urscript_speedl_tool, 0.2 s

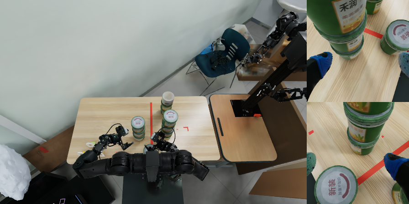R -4 1133 362, -71 53 47, 56 2 83, 93. L -142 1121 380, 71 61 34, 44 -2 -90, 94. Camera 1322, 2 86 51, 100 -2 0

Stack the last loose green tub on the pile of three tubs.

speedl(in_tool([-0.210, -0.053, -0.087, 0.32, -0.32, -0.21]), a=5) # right
rq_move(0) # right
speedl(in_tool([-0.195, 0.147, 0.160, -0.30, 0.57, 0.24]), a=5) # left
rq_move(0) # left
